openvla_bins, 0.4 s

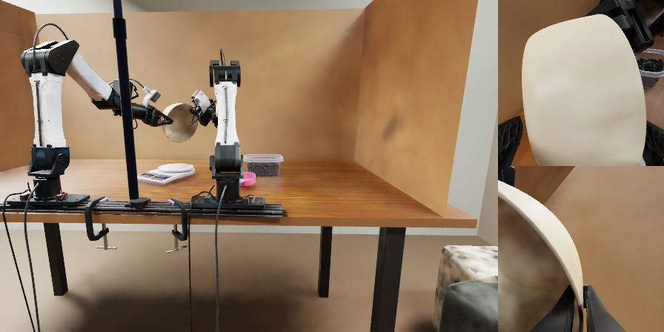R -240 -236 1277, -83 -20 51, 46 -78 44, 4. L -337 -192 1215, 81 13 58, 51 34 -79, 96. Camera 290, 0 -98 -20

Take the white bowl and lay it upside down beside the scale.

128 128 128 128 128 128 0 128 128 128 129 128 127 149
